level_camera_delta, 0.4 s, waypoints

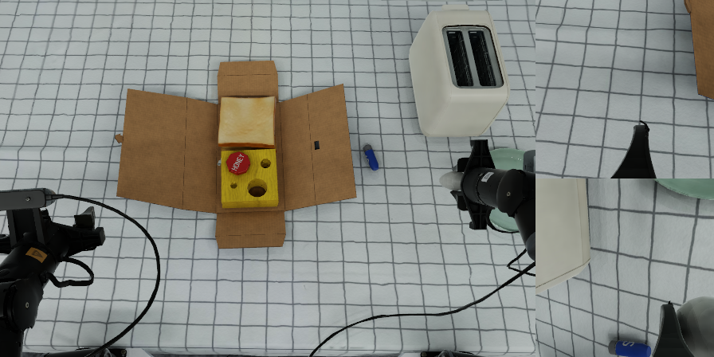R 340 748 316, 0 89 46, 2 46 -89, 35. L -306 662 221, -6 71 70, 100 0 8, 62. Camera 857, 0 92 39, 100 0 0

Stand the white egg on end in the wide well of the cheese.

R387488506536408447465 L500502501501500500501
